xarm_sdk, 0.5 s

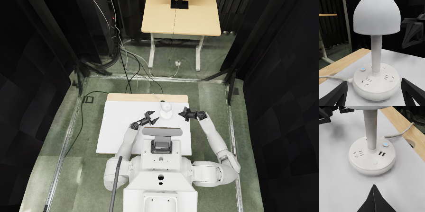R 538 -161 101, 27 84 -47, 95 -31 -1, 0. L 520 45 111, 55 -84 -1, -84 -55 -1, 69. Camera -96 13 1485, 46 0 -89, 3 -100 1
right.set_servo_cartesian([537.8, -160.7, 100.7, -178.4, -61.9, 70.5])
right.set_gripper_position(0)
left.set_servo_cartesian([520.4, 45.2, 111.1, -150.0, -89.3, -86.7])
left.set_gripper_position(653)

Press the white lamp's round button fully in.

right.set_servo_cartesian([538.0, -159.9, 108.0, -179.9, -62.8, 72.0])
left.set_servo_cartesian([519.6, 43.3, 115.3, -38.6, -89.1, -198.9])
left.set_gripper_position(664)
